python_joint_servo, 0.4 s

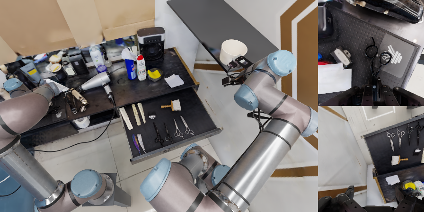R joints 44 -125 111 -95 -70 -41, 379 -372 409, 47 1 -88, 0 100 2, 88. L joints 121 -60 98 -126 -91 -101, 460 729 24, -2 -2 -100, -74 -68 3, 13. Camera -134 -2 1035, 54 -2 -84, -3 -100 1
right.servo_j([0.770, -2.189, 1.938, -1.660, -1.221, -0.721])
right.gripper.move(0.088)
left.servo_j([2.104, -1.051, 1.716, -2.207, -1.585, -1.768])
left.gripper.move(0.013)

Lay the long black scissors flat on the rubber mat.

left.servo_j([2.102, -1.043, 1.717, -2.210, -1.582, -1.766])
left.gripper.move(0.026)
